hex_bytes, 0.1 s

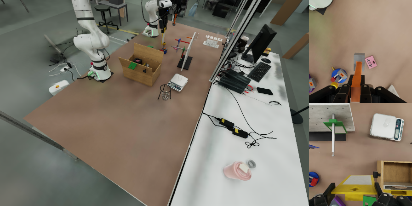R 116 486 1142, 17 98 -8, -35 -2 -94, 76. L 276 532 1635, 2 100 -9, 99 0 12, 15. Camera 868, 5 81 59, 100 -7 0

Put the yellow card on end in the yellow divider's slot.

7649317E3800800800973800800800800800800FFF
